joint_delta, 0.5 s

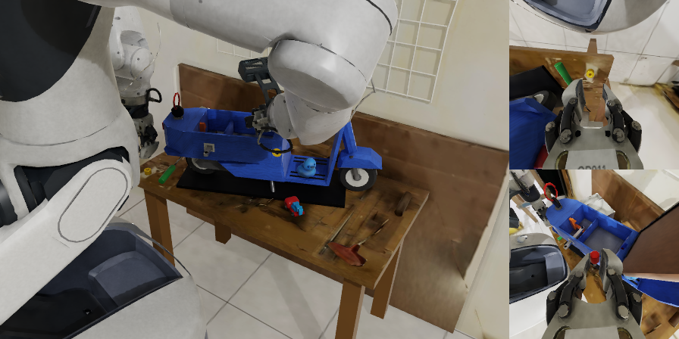R joints -24 -28 -24 -99 -40 -18 -11, 365 -97 221, 26 85 -46, 96 -29 0, 15. L joints 21 -63 49 -97 95 -31 -19, 221 187 61, -3 -2 -100, -39 92 0, 32. Camera -219 -780 684, 54 64 -55, 76 -65 0

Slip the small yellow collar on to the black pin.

R500500500500500500500485 L509494501513503504504501
